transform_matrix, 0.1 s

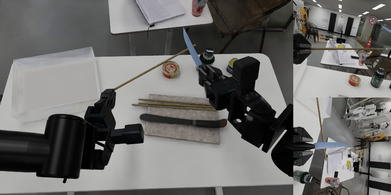R 511 -178 331, 88 33 -35, 35 -94 0, 20. L 479 97 274, 95 -16 -26, -29 -20 -94, 6. Camera 145 -1 873, 47 -2 -88, -2 -100 0
right matrix: 0.328 0.354 0.876 0.511 0.125 -0.935 0.331 -0.178 0.936 0.001 -0.351 0.331; gripper: 0.020
left matrix: -0.102 -0.293 0.951 0.479 -0.967 -0.195 -0.164 0.097 0.234 -0.936 -0.263 0.274; gripper: 0.006

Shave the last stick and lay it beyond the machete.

right matrix: 0.327 0.353 0.877 0.511 0.125 -0.936 0.330 -0.178 0.937 0.001 -0.350 0.331; gripper: 0.000
left matrix: -0.184 -0.246 0.952 0.483 -0.964 -0.142 -0.223 0.080 0.190 -0.959 -0.212 0.278; gripper: 0.000
